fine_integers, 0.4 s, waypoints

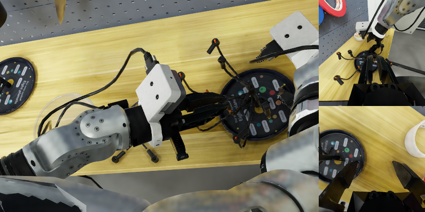R 331 -160 16, 42 25 -87, 60 -80 6, 82. L 241 -52 120, 46 -79 -42, -86 -50 0, 10. Camera -15 -215 697, 37 37 -85, 15 -93 -33
33112,-15957,1594,-27869,-9485,-7500,8177,24121,-5180,12014,19678,-11286,12615,971

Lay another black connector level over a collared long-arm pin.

32941,-16326,1403,-28124,-9398,-7339,8180,24145,-5144,11428,19653,-11318,12607,280
